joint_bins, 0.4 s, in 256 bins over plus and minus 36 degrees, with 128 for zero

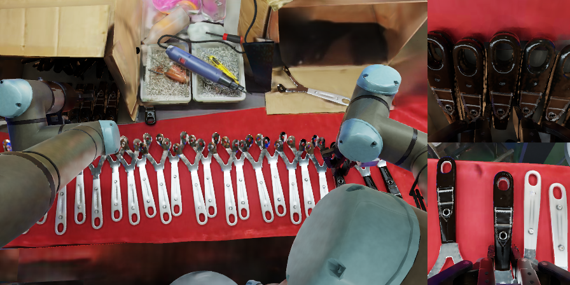R joints 64 -76 120 -119 -100 -30, 409 -321 28, -31 -3 -95, -11 99 0, 24. L joints 97 -62 118 -176 -100 2, 617 386 35, 50 -10 -86, -2 99 -12, 30. Camera 147 8 892, 36 1 -93, 2 -100 0

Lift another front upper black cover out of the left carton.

128 129 129 126 128 128 1 128 128 128 127 128 128 90
